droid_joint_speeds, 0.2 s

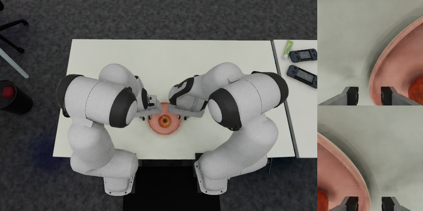R joints 13 15 9 -156 36 143 36, 257 -100 29, -47 24 -85, -12 -97 -21, 27. L joints -7 13 -14 -158 -34 144 52, 255 105 34, -46 -22 -86, 11 -97 19, 27. Camera -39 51 1126, 32 -1 -95, -1 -100 1

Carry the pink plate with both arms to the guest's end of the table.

[0.00, 0.06, 0.03, 0.00, 0.06, 0.07, -0.04, 0.64, 0.00, 0.07, -0.03, 0.00, -0.05, 0.08, 0.03, 0.64]
